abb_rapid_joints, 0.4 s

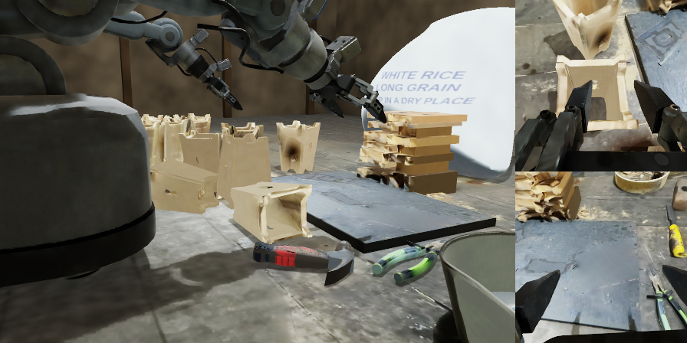R joints -91 68 22 114 21 -27 7, 415 -201 231, 79 14 -60, 15 -99 -2, 101. L joints 94 -52 -45 -104 -32 31 14, 407 402 220, 70 -12 -70, -15 -99 3, 43. Camera -80 -835 298, 40 89 -21, 91 -41 0
T_ROB_R: MoveAbsJ [-91.1,68.4,21.8,114.3,20.8,-27.0,7.1], vmax, fine, tool0;
T_ROB_R: g_MoveTo 101.4;
T_ROB_L: MoveAbsJ [94.5,-52.1,-45.4,-103.7,-32.3,31.5,13.8], vmax, fine, tool0;
T_ROB_L: g_MoveTo 42.8;

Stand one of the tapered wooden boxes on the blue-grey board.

T_ROB_L: MoveAbsJ [93.8,-45.3,-47.0,-96.7,-37.0,32.8,18.6], vmax, fine, tool0;
T_ROB_L: g_MoveTo 42.4;
